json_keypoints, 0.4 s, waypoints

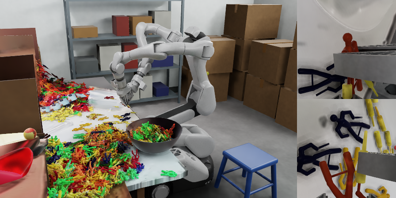R 471 -145 88, 61 30 -73, 57 48 67, 38. L 465 -95 96, -27 -28 -92, -84 -41 37, 7. Camera 975 1743 833, -33 -88 -34, -94 35 0
{"right": {"points": [398.0, -181.0, 175.6, 454.8, -158.5, 68.4, 487.4, -130.9, 106.9]}, "left": {"points": [496.8, -61.1, 206.9, 453.2, -100.4, 101.3, 475.9, -89.3, 91.3]}}

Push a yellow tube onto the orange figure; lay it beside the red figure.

{"right": {"points": [397.8, -180.0, 176.4, 456.8, -155.2, 71.8, 485.3, -131.1, 105.7]}, "left": {"points": [498.2, -62.8, 208.0, 447.6, -105.5, 105.5, 484.2, -87.8, 89.4]}}
